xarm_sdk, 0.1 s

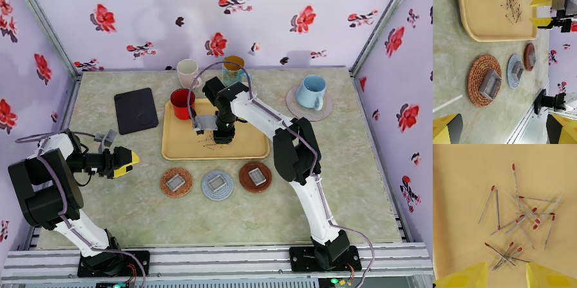R 400 -12 57, 8 14 -99, 100 3 8, 29. L 269 262 116, 19 -86 -47, -6 -49 87, 67. Camera -158 16 955, 51 -1 -86, -2 -100 0
right.set_servo_cartesian([400.4, -12.5, 57.1, 175.4, -7.8, 92.3])
right.set_gripper_position(266)
left.set_servo_cartesian([268.7, 261.6, 116.4, 118.4, -8.4, 8.1])
left.set_gripper_position(613)

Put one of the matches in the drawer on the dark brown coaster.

right.set_servo_cartesian([431.0, -2.1, 66.0, 175.7, -16.3, 87.4])
right.set_gripper_position(209)
left.set_servo_cartesian([268.6, 261.7, 116.5, 118.4, -8.3, 8.1])
left.set_gripper_position(618)
